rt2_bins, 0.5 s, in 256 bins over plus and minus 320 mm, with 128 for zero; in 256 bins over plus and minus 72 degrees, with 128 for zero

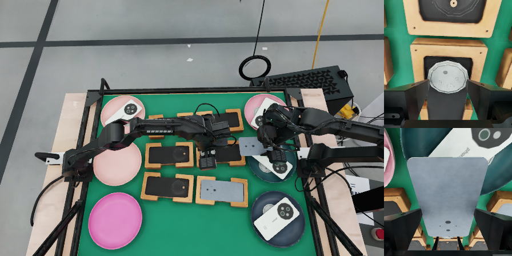R 64 -261 103, -1 42 -91, -100 -1 1, 73. L 61 -58 49, 1 -21 -98, 100 6 0, 53. Camera -274 -6 989, 42 1 -91, -1 -100 -2

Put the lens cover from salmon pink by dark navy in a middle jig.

0 128 128 128 128 128 128 152 128 128 125 128 128 128 213
